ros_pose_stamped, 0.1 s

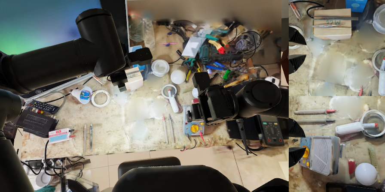R 266 -197 141, 0 0 -100, 0 -100 0, 19. L 428 88 181, 0 -1 -100, -97 -22 0, 19. Camera 163 21 777, 33 -4 -94, -11 -99 0
right_pose: {position: {x: 0.2655, y: -0.1966, z: 0.1411}, orientation: {x: 1.000, y: 0.000, z: 0.001, w: 0.001}}
right_gripper: {position: 0.0192}
left_pose: {position: {x: 0.4275, y: 0.0884, z: 0.1806}, orientation: {x: 0.782, y: -0.623, z: 0.002, w: 0.002}}
left_gripper: {position: 0.0188}

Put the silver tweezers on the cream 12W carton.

finished: true
